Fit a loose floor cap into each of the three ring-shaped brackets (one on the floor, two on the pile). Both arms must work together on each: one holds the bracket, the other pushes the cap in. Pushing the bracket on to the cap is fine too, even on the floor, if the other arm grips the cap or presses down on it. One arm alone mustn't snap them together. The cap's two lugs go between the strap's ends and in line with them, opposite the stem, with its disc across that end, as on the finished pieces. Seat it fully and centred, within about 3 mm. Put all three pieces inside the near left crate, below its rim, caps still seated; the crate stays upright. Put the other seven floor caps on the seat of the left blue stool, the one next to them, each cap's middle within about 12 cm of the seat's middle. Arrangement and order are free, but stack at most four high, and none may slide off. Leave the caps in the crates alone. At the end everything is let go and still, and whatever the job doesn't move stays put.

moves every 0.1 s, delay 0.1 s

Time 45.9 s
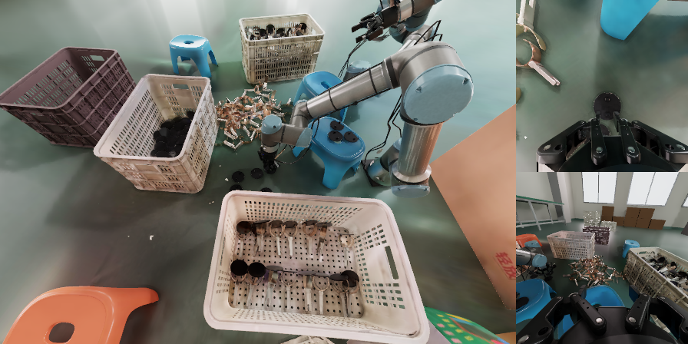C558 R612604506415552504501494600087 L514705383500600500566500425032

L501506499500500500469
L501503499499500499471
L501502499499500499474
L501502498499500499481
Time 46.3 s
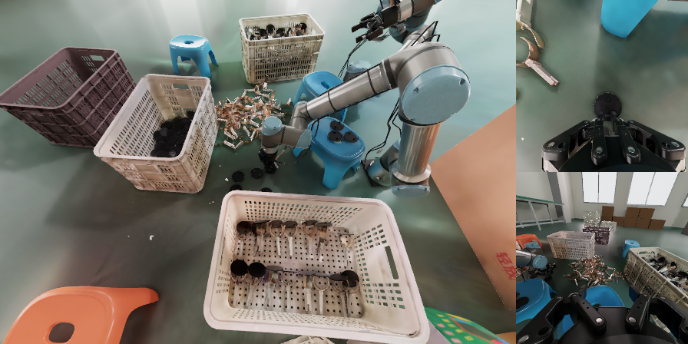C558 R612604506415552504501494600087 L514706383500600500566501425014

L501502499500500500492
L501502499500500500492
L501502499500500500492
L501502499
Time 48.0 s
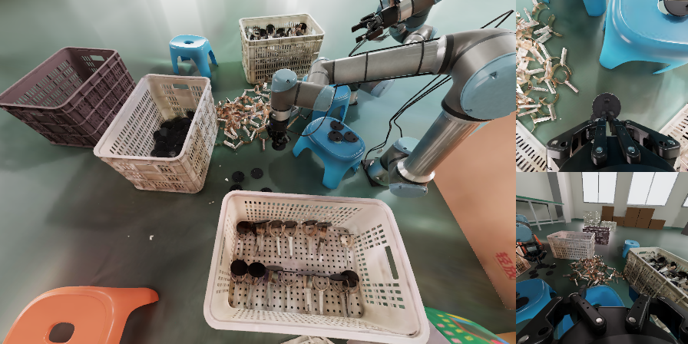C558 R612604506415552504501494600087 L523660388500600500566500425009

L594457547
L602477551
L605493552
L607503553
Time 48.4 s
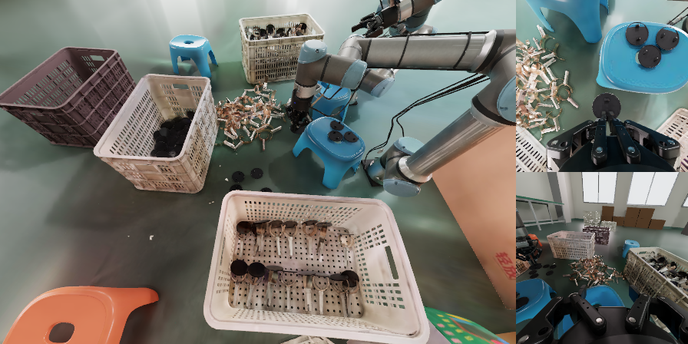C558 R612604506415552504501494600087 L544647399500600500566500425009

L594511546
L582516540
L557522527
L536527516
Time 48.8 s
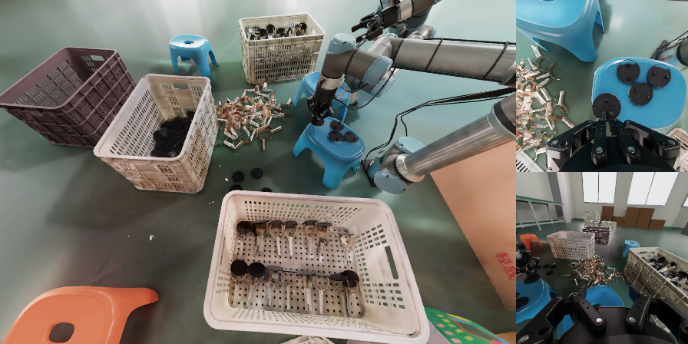C558 R612604506415552504501494600087 L567649411500600500566500425009

L519526508
L509524504
L504518502500500500523
L502512501500500500523
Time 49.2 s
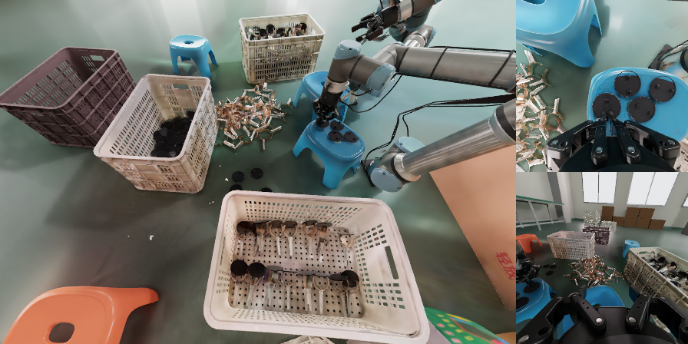C558 R612604506415552504501494600087 L574655414500600500566500425009

L501507500500500500523
L501504500500500500523
L501502500500500500519
L500501500500500500505
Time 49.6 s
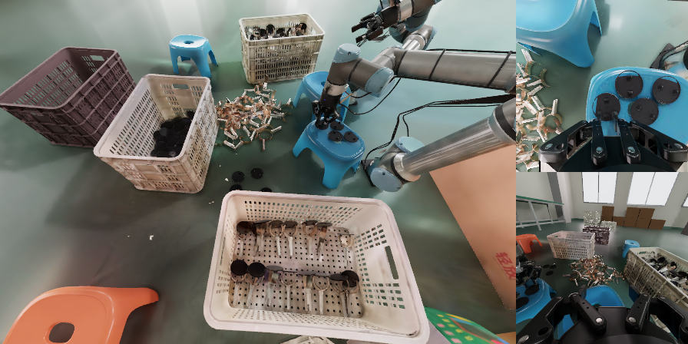C558 R612604506415552504501494600087 L574658415500600500566500425029

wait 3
L499491499
L498483498
L486474484498494500500
L474468470496488499500
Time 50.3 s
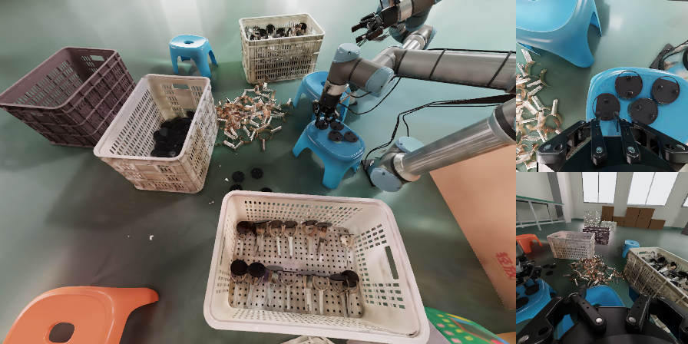C558 R612604506415552504501494600087 L574656414500600500566500425032

L456476450494480499500
L442486434492474499500
L432501423490470499500
L427512417489468499500
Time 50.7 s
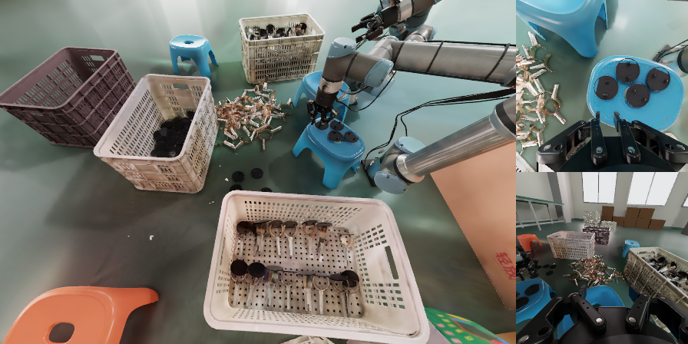C558 R612604506415552504501494600087 L565651404501600495576496435032

L425522414488467500500
L424528412488467501500
L424533412488467502500
L424536412488467502500
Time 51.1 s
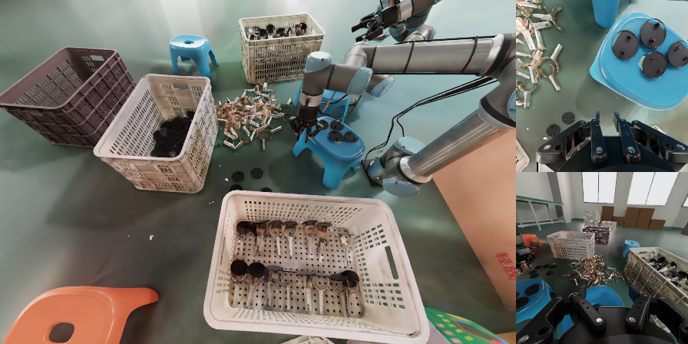C558 R612604506415552504501494600087 L547655384504599486590491458032

L425539413488468503500
L426541414488468504500
L427545415488469505500
L427548416487469505500
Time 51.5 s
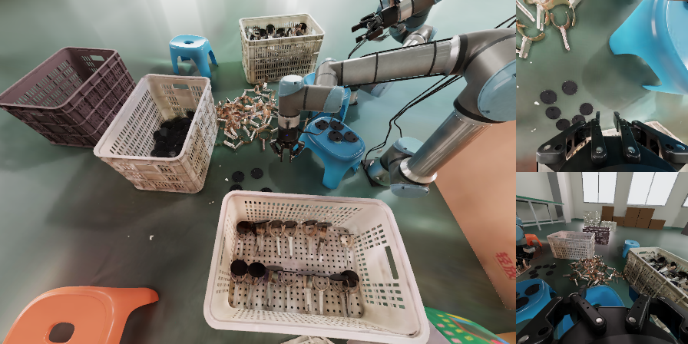C558 R612604506415552504501494600087 L529664364507597478598490485032

L429553418487470506500
L431558420488471506500
L439565429489474506500
L447570437490478505500
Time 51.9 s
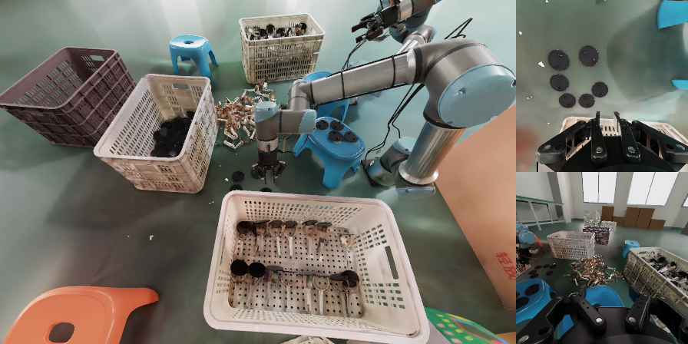C558 R612604506415552504501494600087 L512676344509595469599494511032

L462564454493484504500
L475555469495489503500
L486538482497494502500
L493524490499497501500
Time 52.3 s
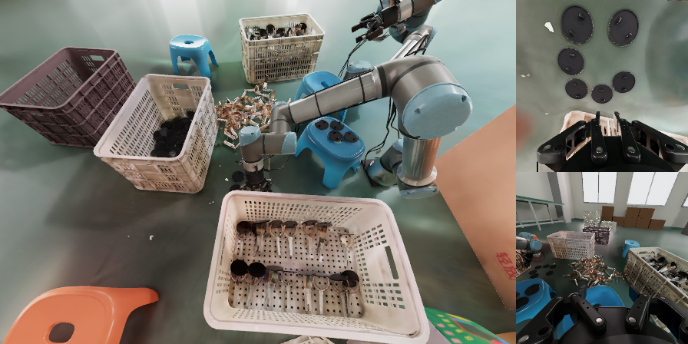C558 R612604506415552504501494600087 L501692332510593465597499526032

L496513495
L498506497
L499503498
hold
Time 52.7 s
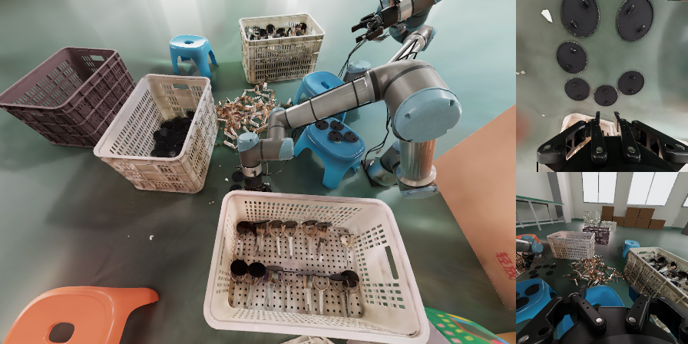C558 R612604506415552504501494600087 L500696331511593464596500528032

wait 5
L501504500500496500500
L502509500500492500500
L503519500500490500500
L503527500500488500500
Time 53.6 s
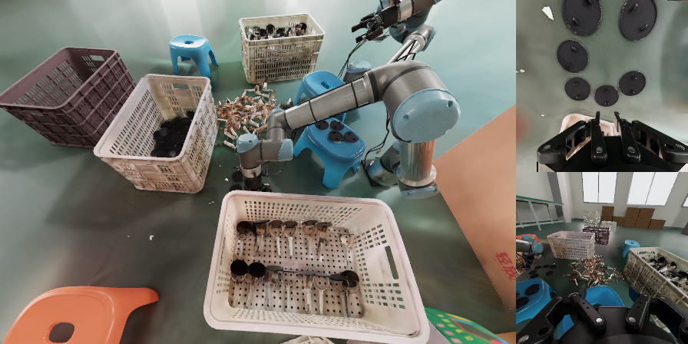C558 R612604506415552504501494600087 L500697330511593465595500530032

L503528500500491500500
L502526500499494500500
L501520500499496500495
L501515500500498500495
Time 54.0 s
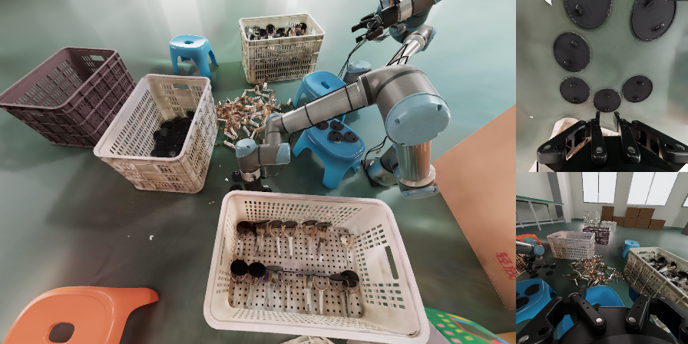C558 R612604506415552504501494600087 L501703330514593466593500538032

L501509500500499500469
L501505500500500500469
L501502500500500500471
L501501500500500500474
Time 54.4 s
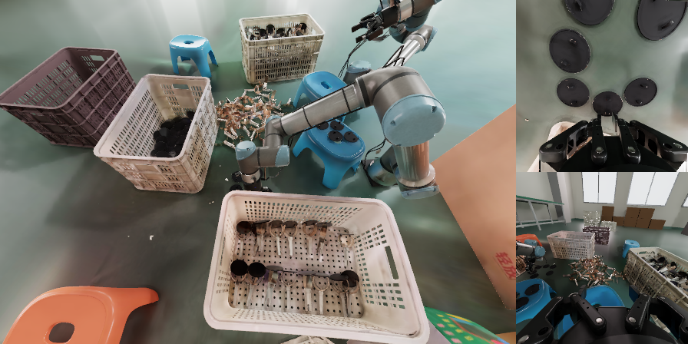C558 R612604506415552504501494600087 L501706330514593466592500539023

L501501500500500500481
L501501500500500500492
L501501500500500500492
L504495505500500500492
L507489509
L516472523
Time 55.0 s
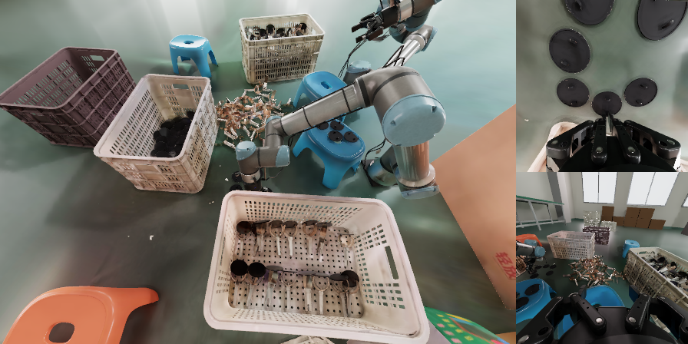C558 R612604506415552504501494600087 L501706330514593466592500539009

L523456536
L532440549
L540429557501500500492
L546423562
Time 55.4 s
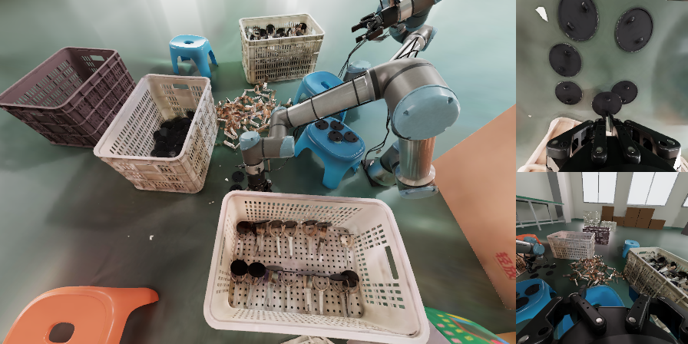C558 R612604506415552504501494600087 L506697338514593466592500539009

L551420564
L557420564
L561421563501500501492
L568425560
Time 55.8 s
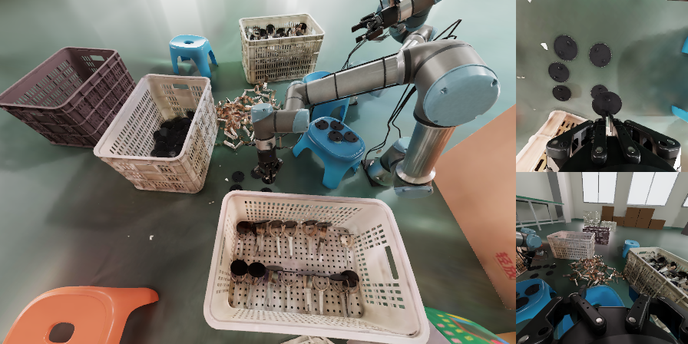C558 R612604506415552504501494600087 L517678353514593467592500539009

L574428558
L582434553
L588439549
L596448542
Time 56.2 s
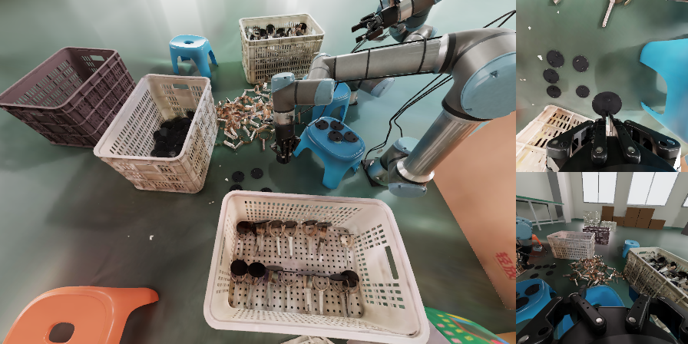C558 R612604506415552504501494600087 L534660367514593467592500539009

L601455537
L607467529
L612477522
L614492511
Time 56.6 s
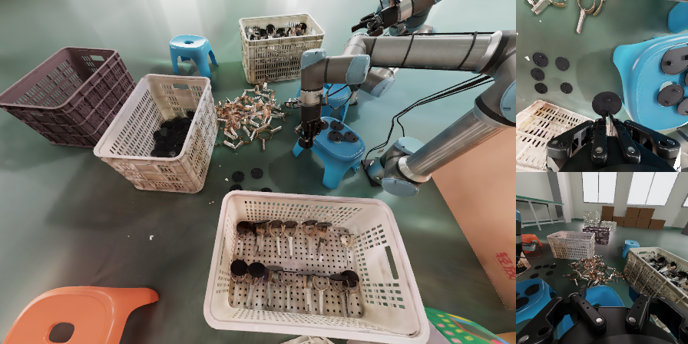C558 R612604506415552504501494600087 L557648377514593467592500539009

L616504503499500499492
L609516494
L603525487
L583527486498500499492
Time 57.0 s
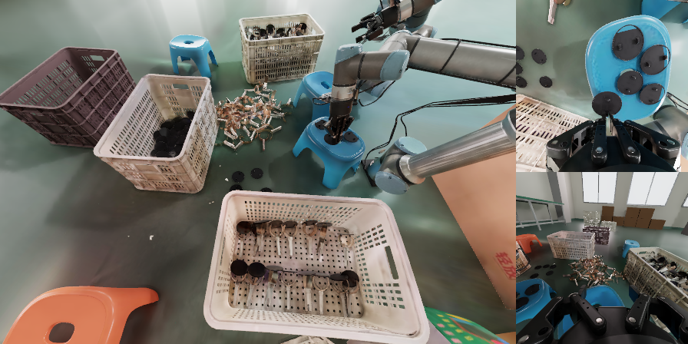C558 R612604506415552504501494600087 L585648379514593467592500539009

L565526486
L543523490
L527520493
L516515496499500500523
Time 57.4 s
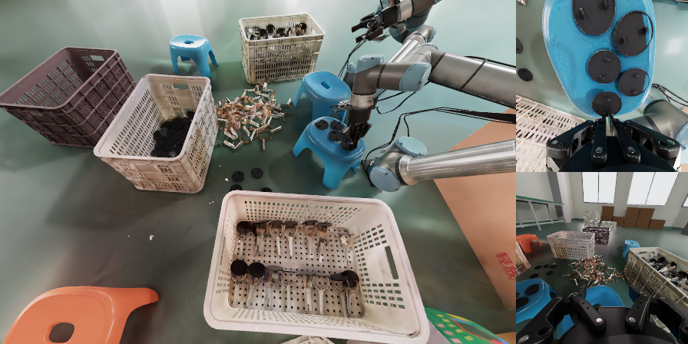C558 R612604506415552504501494600087 L602654376515593466592500539009

L508511497500500500523
L504507499500500500523
L502504499500500500523
L501502500500500500519
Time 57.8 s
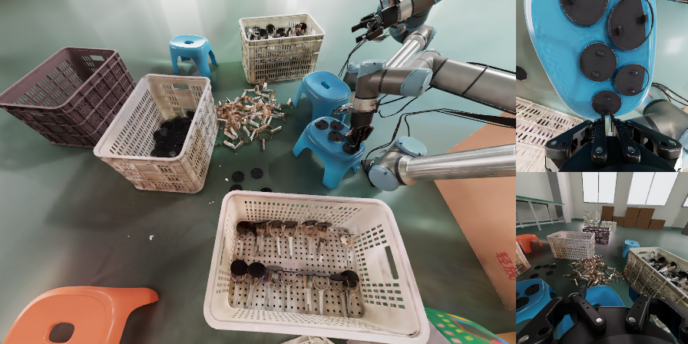C558 R612604506415552504501494600087 L605657376515593466592500539020

L501501500500500500505
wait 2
L499492500
L497483499
L476474495502503500500
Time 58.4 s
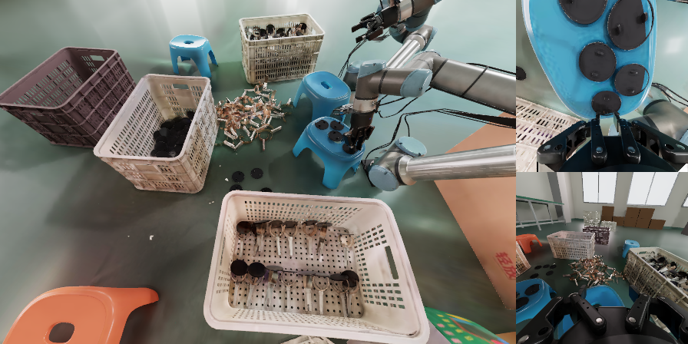C558 R612604506415552504501494600087 L605657376515593466592500539032

L454467491504505500500
L427476485506508500500
L406485481508511500500
L393500477510512500500
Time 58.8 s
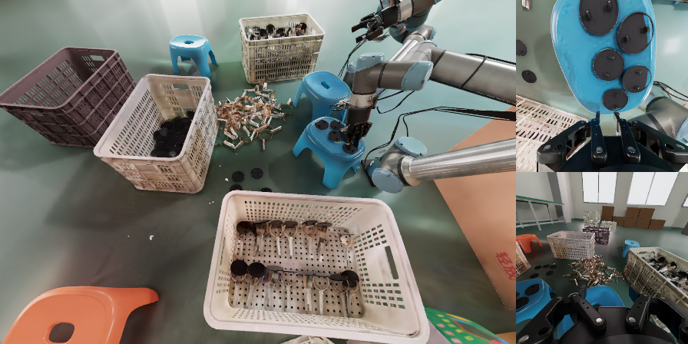C558 R612604506415552504501494600087 L596650374514594468593498535032

L385510475510513500500
L382520473510514500500
L380526472510514500500
L380530472510514501500
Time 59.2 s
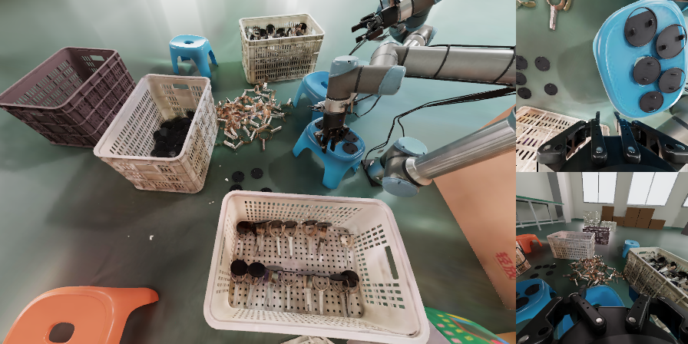C558 R612604506415552504501494600087 L569652369511596475597496525032

L381533473510514501500
L382535473510513501500
L382537473510513502500
L382539474510513502500
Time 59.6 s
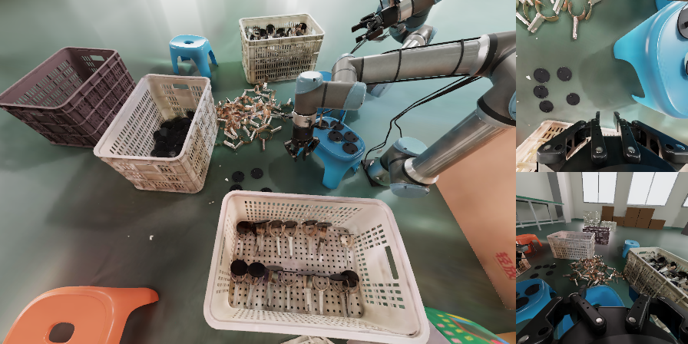C558 R612604506415552504501494600087 L541659363508598482599495513032

L383540474510514502500
L384543474509514502500
L385545474509514502500
L388551475509513503500
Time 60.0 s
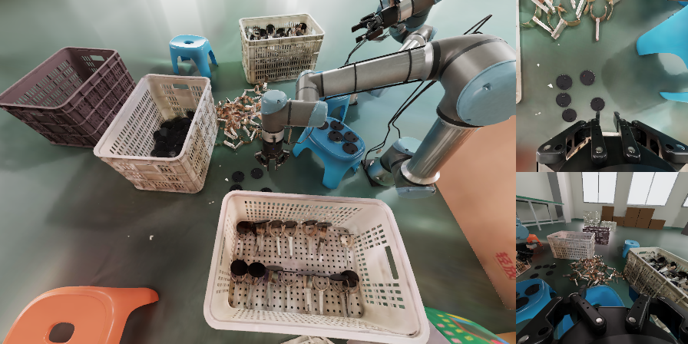C558 R612604506415552504501494600087 L513668358505599489600495501032

L390556476509513503500
L401564478508512503500
L412571480507511502500
L436565484505508502500
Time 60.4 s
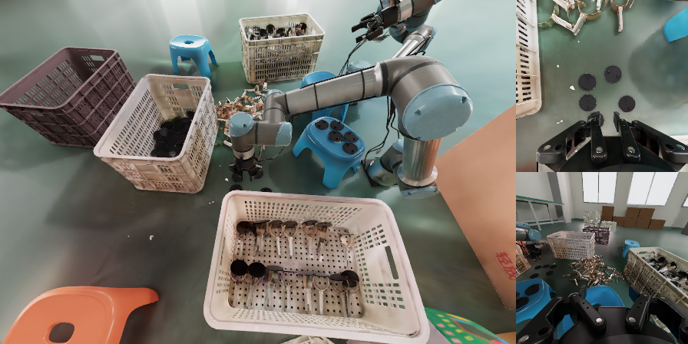C558 R612604506415552504501494600087 L486681352502600496600498490032

L457558489503505501500
L476541492502503501500
L487526495
L494515496
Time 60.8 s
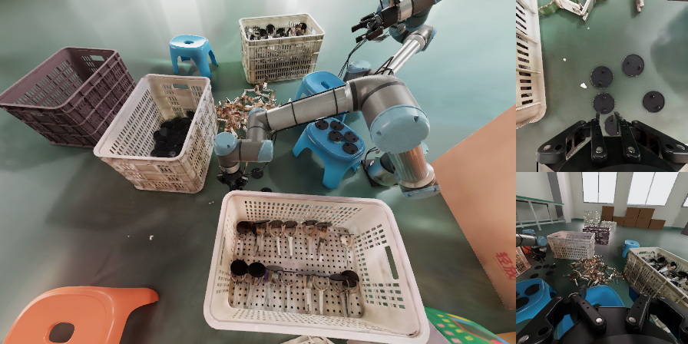C558 R612604506415552504501494600087 L474695350500600500599500485032

L497508497
L498504498
L499502498
L499501498
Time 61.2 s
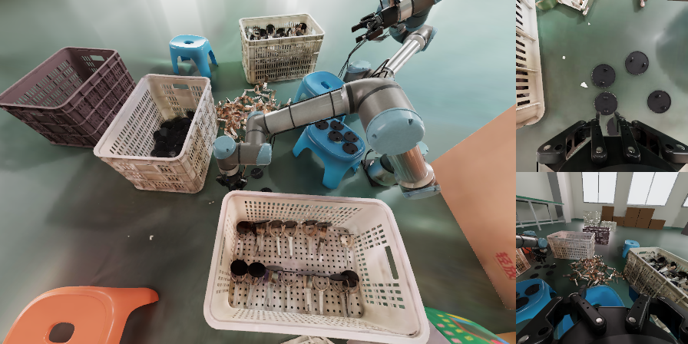C558 R612604506415552504501494600087 L473697349500600500599500484032

hold
hold
hold
hold
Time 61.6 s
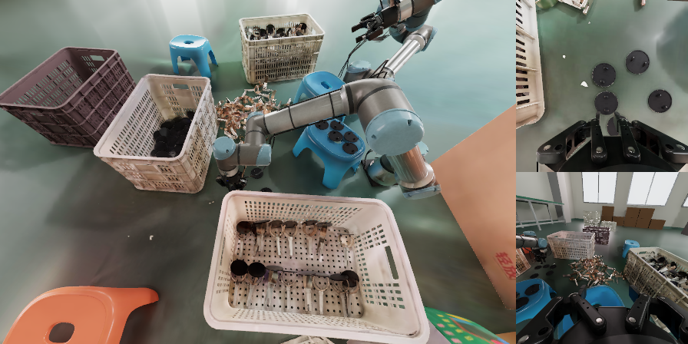C558 R612604506415552504501494600087 L473698349500600500599500484032

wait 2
L501506501
L501511501
L501520500
L501527500
L501527500
L501525500
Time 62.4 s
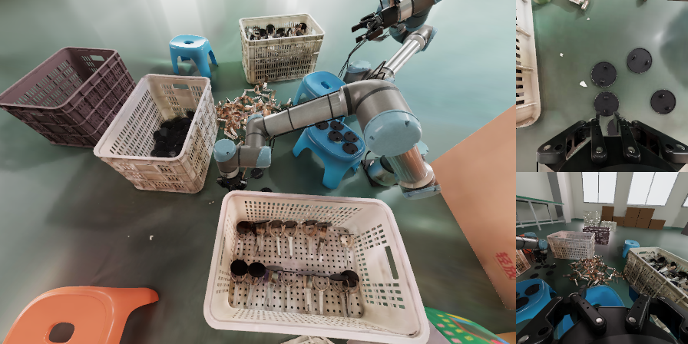C558 R612604506415552504501494600087 L473701349500600500599500484032

L501519500500499500495
L500514500500499500495
L500509500500499500469
L500505500500500500469
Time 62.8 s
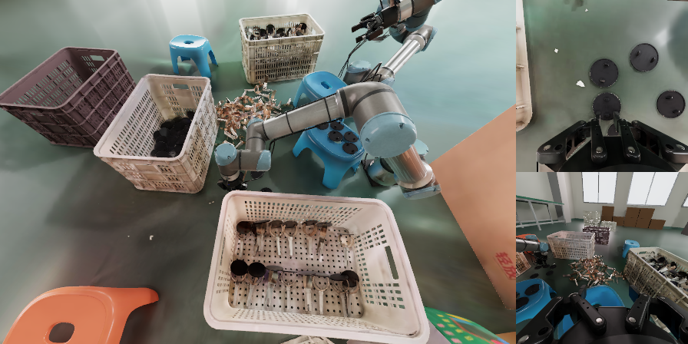C558 R612604506415552504501494600087 L473706349500600500599500485031

L500503500500500500471
L501501500500500500474
L501501500500500500481
L501501500500500500492
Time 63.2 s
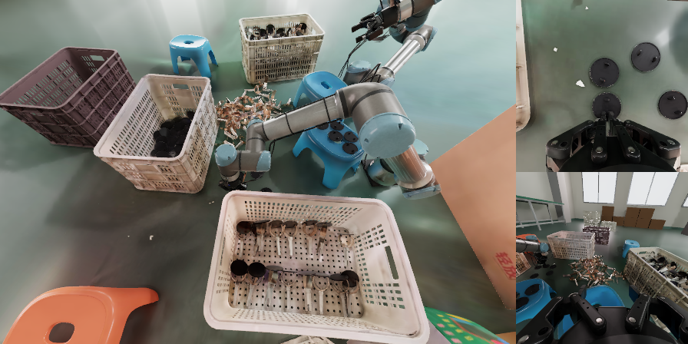C558 R612604506415552504501494600087 L473707349500600500599500485009

L501500500500500499492
L502492501500500499492
L503483501
L515463507
L526443513
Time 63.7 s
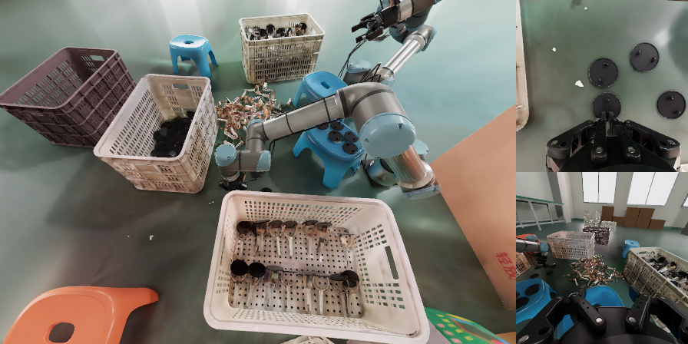C558 R612604506415552504501494600087 L474706349501600500599499485009

L545430523
L561425531
L574425537
L583428540
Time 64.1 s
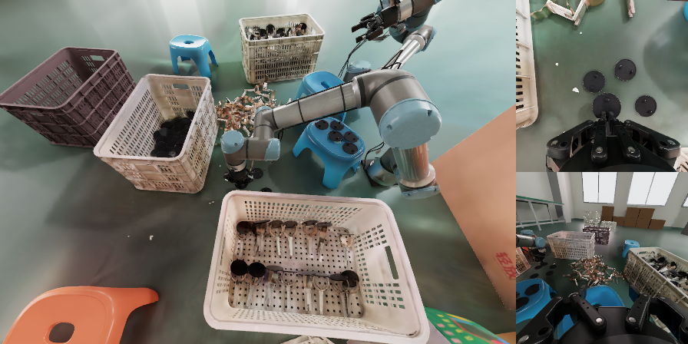C558 R612604506415552504501494600087 L483691353501600500599499485009

L590433543
L594436544
L597440545
L598443546
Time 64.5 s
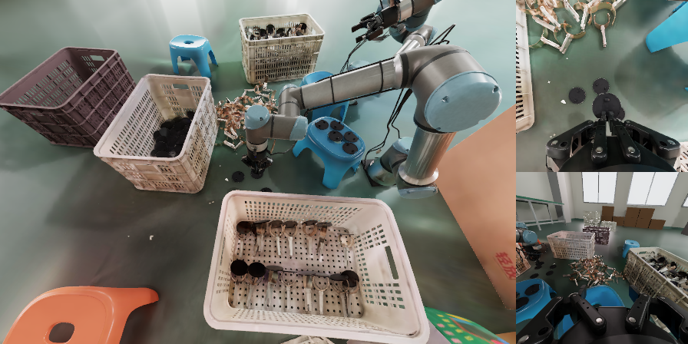C558 R612604506415552504501494600087 L503675363501600500599499485009

L599446546
L600447547
L601449547
L602451547
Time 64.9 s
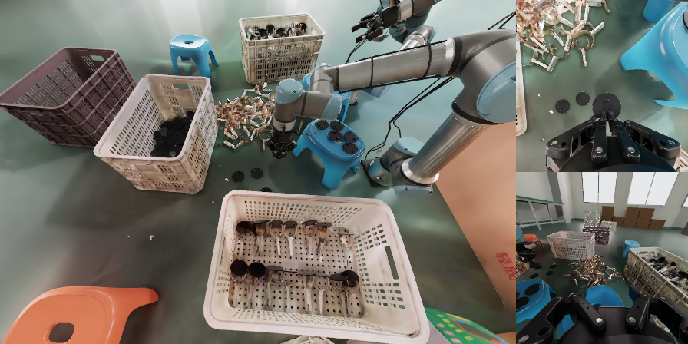C558 R612604506415552504501494600087 L527661375501600500599499485009

L603454547
L604457547
L597467544
L590476540
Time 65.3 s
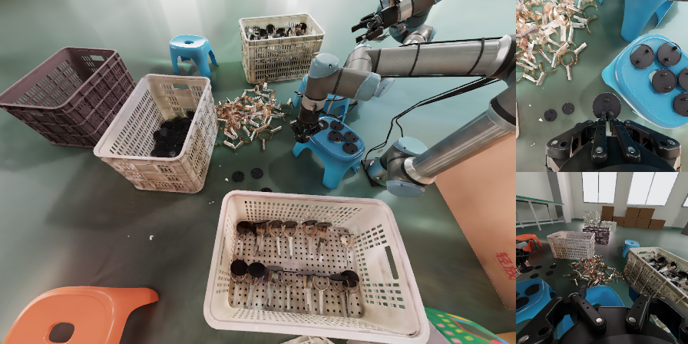C558 R612604506415552504501494600087 L551650387501600500599499485009

L567498529
L547518520
L528529511
L515534506
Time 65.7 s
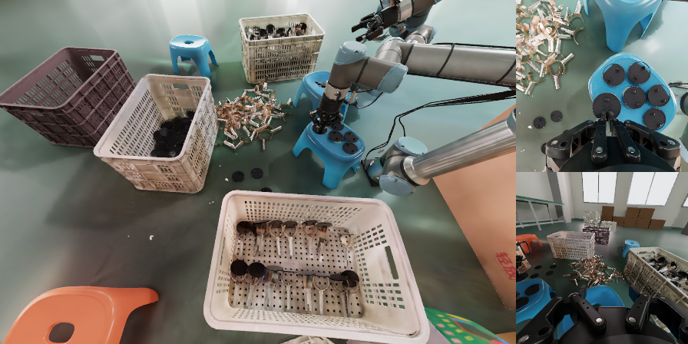C558 R612604506415552504501494600087 L569648395501600500599499485009

L507530503
L504526502
L502518501500500501523
L501512501500500500523
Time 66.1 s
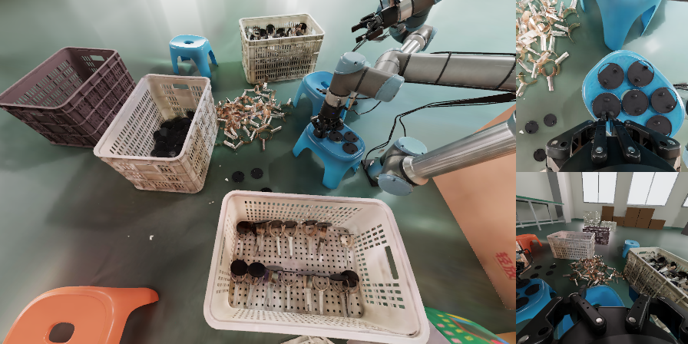C558 R612604506415552504501494600087 L571656396501600500599499485009

L500507501500500500523
L500503500500500500523
L500501500500500500519
L500500500500500500505
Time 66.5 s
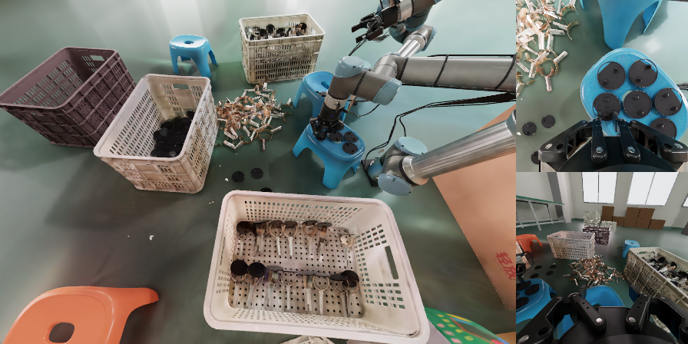C558 R612604506415552504501494600087 L571658396501600500599499485029

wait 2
L499490499
L497481498
L480477486499497500500
L463476473498494500500
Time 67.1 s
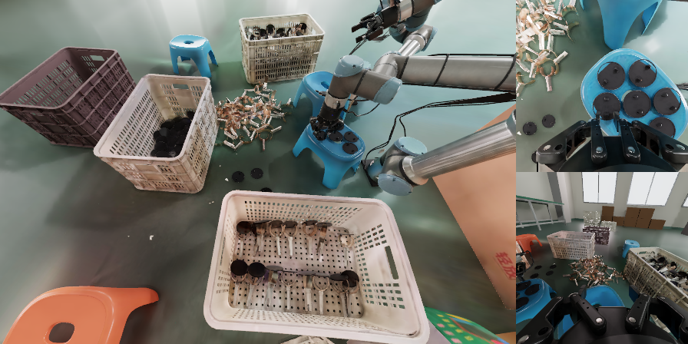C558 R612604506415552504501494600087 L571656396501600500599499485032

L441490458497490500500
L424505445496487499500
L414522438496485499500
L408534433496484499500
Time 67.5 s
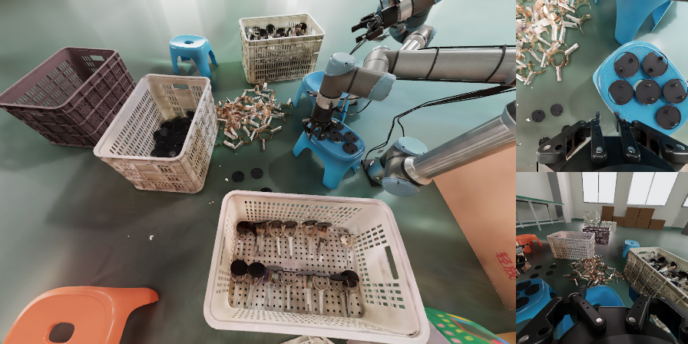C558 R612604506415552504501494600087 L559653387501600498600499492032

L406543431496484499500
L406549431496484500500
L407553431496484500500
L407556431496484500500
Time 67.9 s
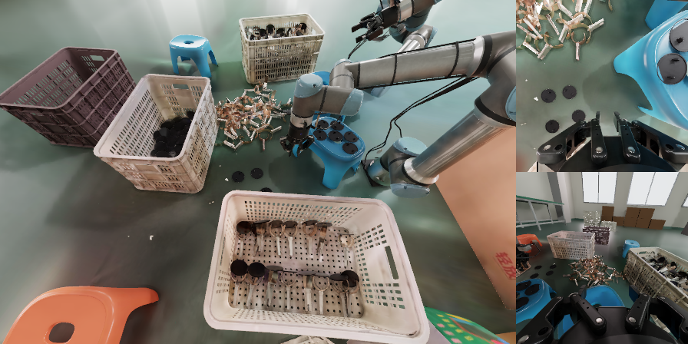C558 R612604506415552504501494600087 L537662371502600495600498506032

L408557431496485500500
L408558431496485500500
L408559432496485500500
L408559432496484500500
